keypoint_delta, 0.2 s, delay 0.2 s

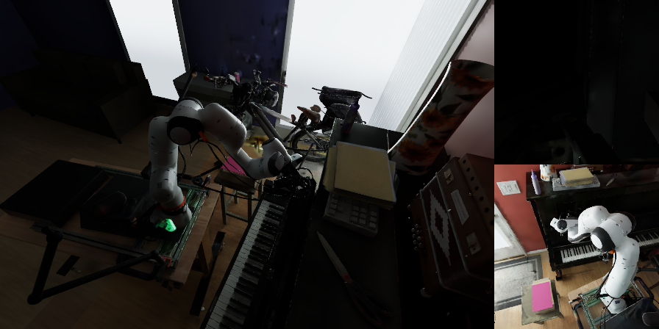R 291 875 685, 57 79 -24, -73 62 29, 46. Camera 1102, 0 70 71, 100 0 0

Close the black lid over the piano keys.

R511514495506494497501501500
